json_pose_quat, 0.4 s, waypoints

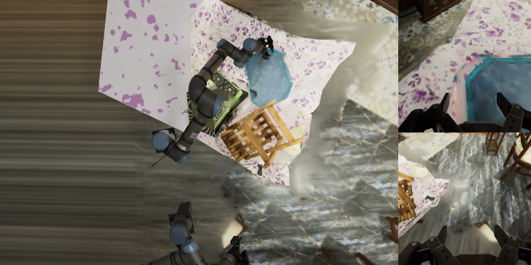R 380 -356 429, 50 2 -87, 1 -100 -2, 88. L 838 791 39, 57 3 -82, 5 -100 -1, 88. Camera 309 280 1967, -3 2 -100, 98 -19 -3
{"right": {"position": [0.380, -0.356, 0.429], "rotation": [0.012, -0.966, -0.002, -0.258], "gripper": 0.088}, "left": {"position": [0.838, 0.791, 0.039], "rotation": [0.010, -0.955, -0.024, -0.297], "gripper": 0.088}}

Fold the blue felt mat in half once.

{"left": {"position": [0.839, 0.792, 0.033], "rotation": [0.010, -0.954, -0.024, -0.297]}}
